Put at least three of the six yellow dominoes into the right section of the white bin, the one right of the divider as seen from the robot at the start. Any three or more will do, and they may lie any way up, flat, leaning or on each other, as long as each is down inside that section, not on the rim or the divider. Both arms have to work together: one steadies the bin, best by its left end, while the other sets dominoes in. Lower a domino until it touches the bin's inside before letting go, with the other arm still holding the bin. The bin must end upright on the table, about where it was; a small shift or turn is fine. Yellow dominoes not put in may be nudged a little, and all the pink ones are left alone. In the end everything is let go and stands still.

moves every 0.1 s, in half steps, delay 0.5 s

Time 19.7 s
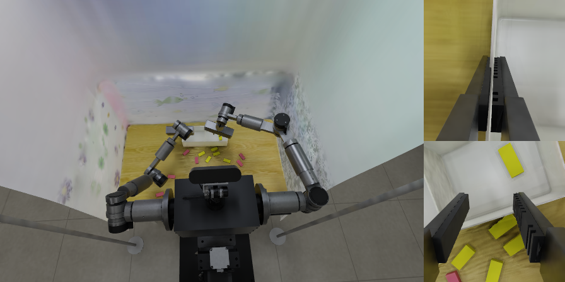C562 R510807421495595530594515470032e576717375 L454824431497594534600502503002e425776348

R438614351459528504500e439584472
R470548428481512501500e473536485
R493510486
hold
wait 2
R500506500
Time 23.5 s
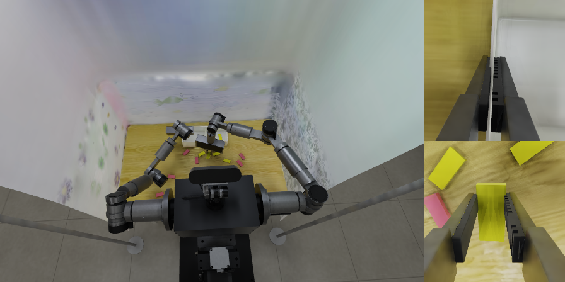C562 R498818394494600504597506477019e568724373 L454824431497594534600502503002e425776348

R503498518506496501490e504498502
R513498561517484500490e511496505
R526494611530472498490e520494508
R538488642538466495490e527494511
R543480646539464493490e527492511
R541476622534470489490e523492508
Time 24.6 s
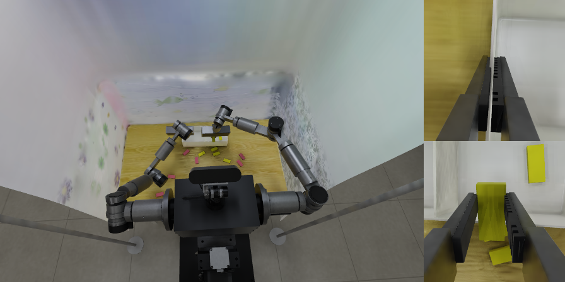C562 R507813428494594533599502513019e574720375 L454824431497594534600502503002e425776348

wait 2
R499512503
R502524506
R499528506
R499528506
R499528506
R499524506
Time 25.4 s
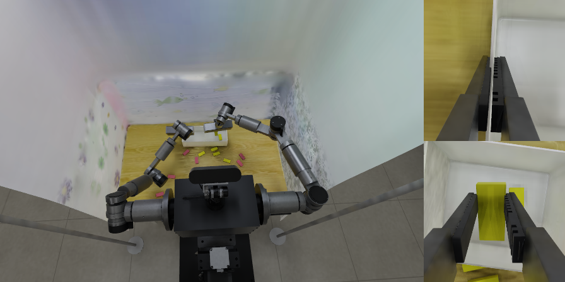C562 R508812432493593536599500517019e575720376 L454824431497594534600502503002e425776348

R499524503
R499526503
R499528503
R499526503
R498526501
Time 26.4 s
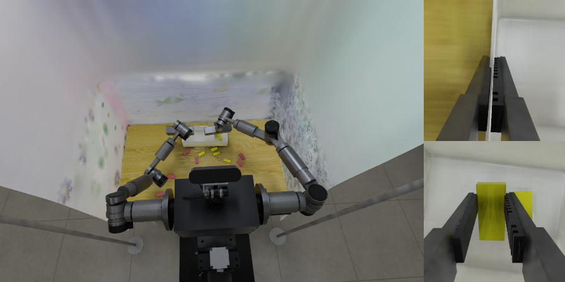C562 R509825435493593536599500517019e572729374 L454824431497594534600502503002e425776348

R500512500
R500510500
R500510500
R500506500
R499504498500500500514
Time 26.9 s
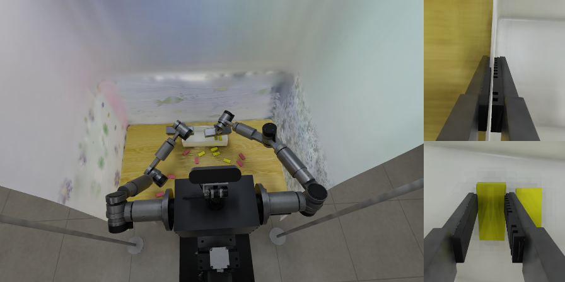C562 R508832435493593536599500517019e570733373 L454824431497594534600502503002e425776348

R500502500500500500509
R502502499500500500505
hold
hold
hold
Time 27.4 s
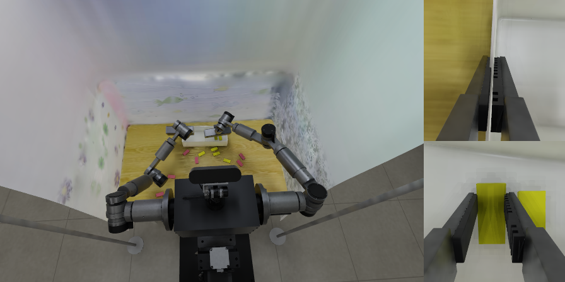C562 R508833435493593537599500517022e569734372 L454824431497594534600502503002e425776348

hold
R500488500
R500478500
R500474500502496499500
R500476500501492497500
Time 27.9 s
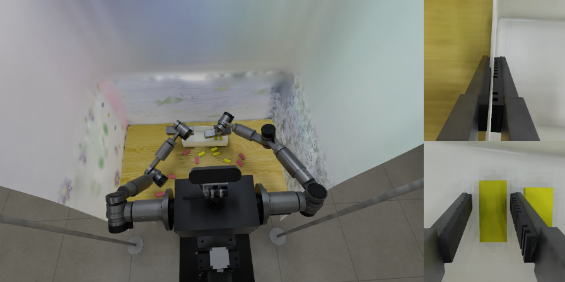C562 R508834435493593537599500517028e569734372 L454824431497594534600502503002e425776348

R501474502501488494500
R501472502501486494500
R500470500501486494500
R500474500501488494500
R500474500501486494505
R501472502501486494505
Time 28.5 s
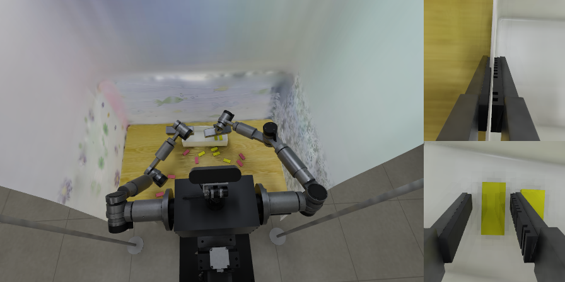C562 R508829434493593537598498521028e571731374 L454824431497594534600502503002e425776348

R501472502501486494500
R500476500501486494500
R500476500501486494500
R500472500501486494500
R500470500501486494500
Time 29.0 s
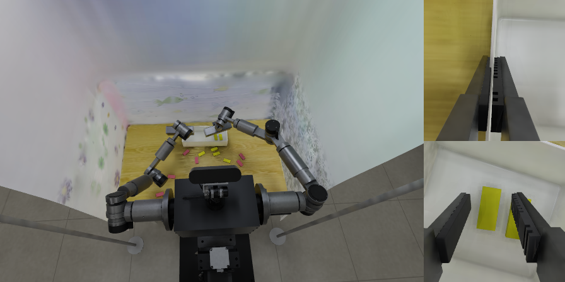C562 R509821435494593537593492535032e572726375 L454824431497594534600502503002e425776348

R498474501501488494500
R501478502502488496500
R501476502502488496500
R501486502501492497500
R500496500
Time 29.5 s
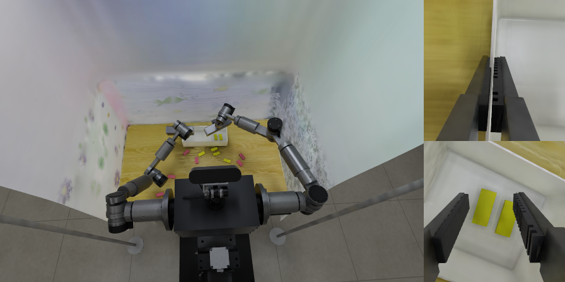C562 R508815435494593537588488546032e573722375 L454824431497594534600502503002e425776348

hold
hold
R501506484498492497500e504498502
R507520439488470489500e518492505
R522536385476446483500e534486510
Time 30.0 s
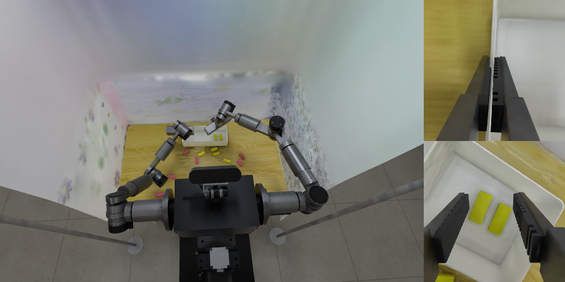C562 R508809435493593537583484554032e575719376 L454824431497594534600502503002e425776348

R546546346466432480500e548480513
R569546330461432479500e548480510
R576534347463444482500e542482508
R556518398476464490500e528488505
R524506461491488497500e513496501
R505502494
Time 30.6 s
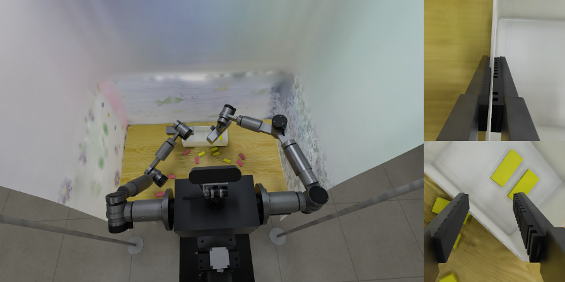C562 R512816412493598519556488582033e579717377 L454824431497594534600502503002e425776348

hold
hold
hold
R500512500
R500524500
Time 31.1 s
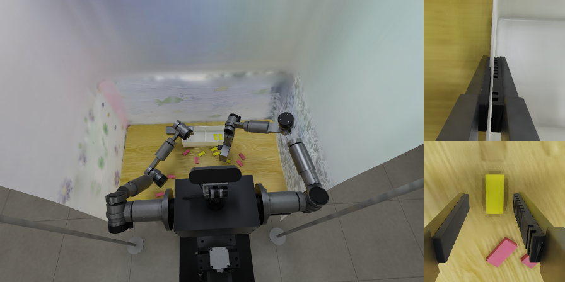C562 R524821390499600500530501595033e586714378 L454824431497594534600502503002e425776348

R503528501
R503528501
R503528501
R502528499
R502528499
R502526499
R502524499
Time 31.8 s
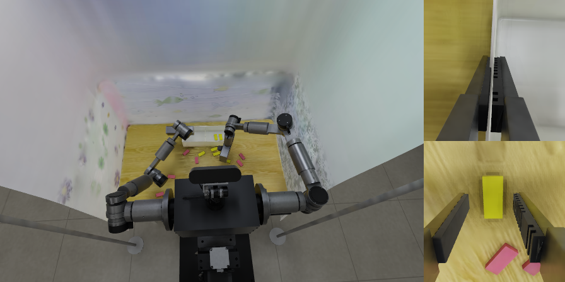C562 R524825391499600499531501595033e586717378 L454824431497594534600502503002e425776348

R500522500
R500520500
R500514500
R500508500
R500502500500500500468
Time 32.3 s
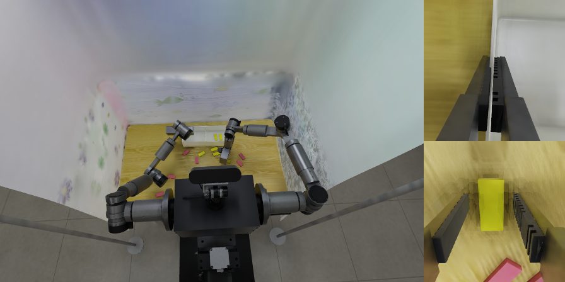C562 R524832391499600499531501595033e585721378 L454824431497594534600502503002e425776348

R500500500500500500468
R500500500500500500478
R500500500500500500482
R500500500500500500482
R500500500500500500482
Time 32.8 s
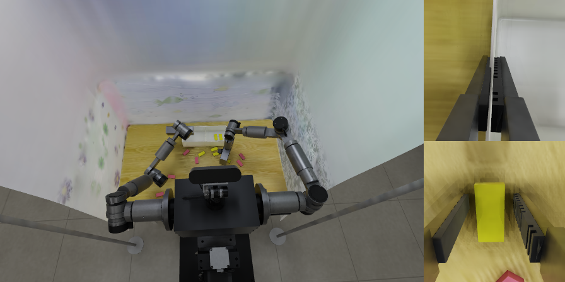C562 R524836391499600499531501595023e585724378 L454824431497594534600502503002e425776348

R500490500
R500478500
R500476500500506500490
R500480500500512500490
R500480500502520499490
R501476502502528499490
R501472502500532500490
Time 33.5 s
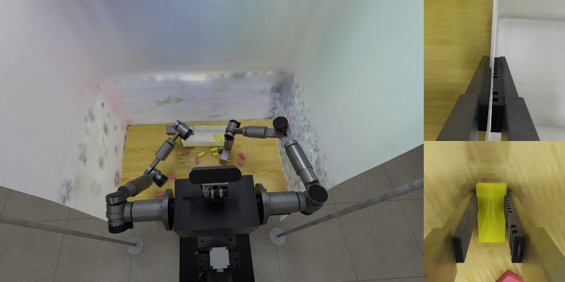C562 R525834391500600500530500595019e585723378 L454824431497594534600502503002e425776348

R500472500500534500490
R500472500500534500490
R501472502500534500490
R501472502500534500490
R500474500500532500490
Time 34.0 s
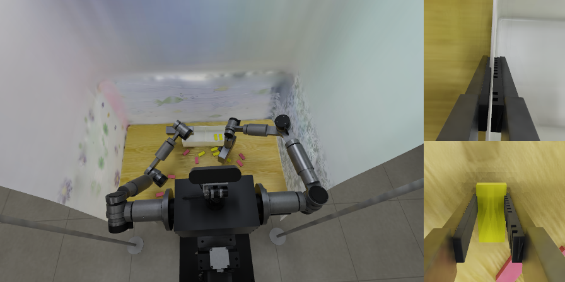C562 R525829391500600500547500588019e585719378 L454824431497594534600502503002e425776348

R498478501500526500490
R500482500500520500490
R500490500500510500490
hold
hold
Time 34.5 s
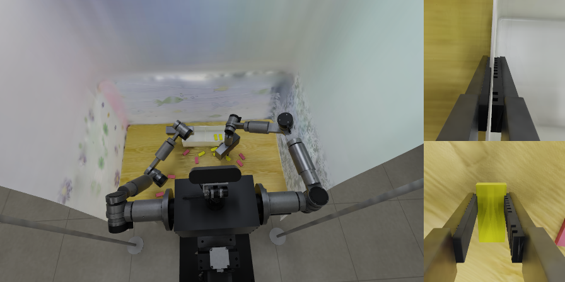C562 R525822391500600500573500569019e586714378 L454824431497594534600502503002e425776348

hold
R494500512504504502490e497502499
R475498542512510504490e489508498
R452494575525518507490e474516498
R435488599534526510490e465522495
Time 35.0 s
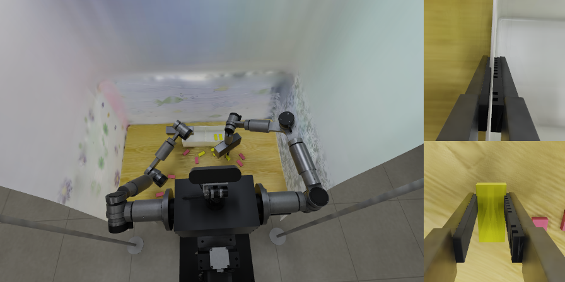C562 R525819391500600500580500560019e586712378 L454824431497594534600502503002e425776348

R428478613539530514490e458526492
R430470617539534517490e457528491
R437468609534534518490e458528488
R449468591530530516490e462524487
R465472568524524513490e472518491
R479484539514514510490e484510494
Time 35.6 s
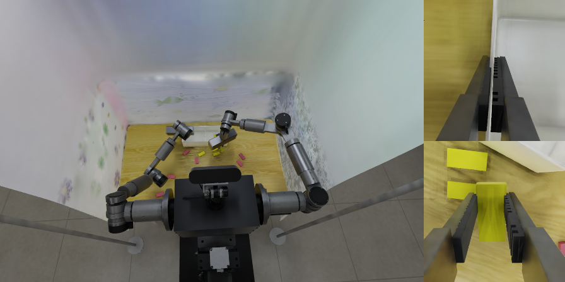C562 R512816412495597524591494542019e580715377 L454824431497594534600502503002e425776348

R493494515505504504490e496502498
hold
hold
hold
hold
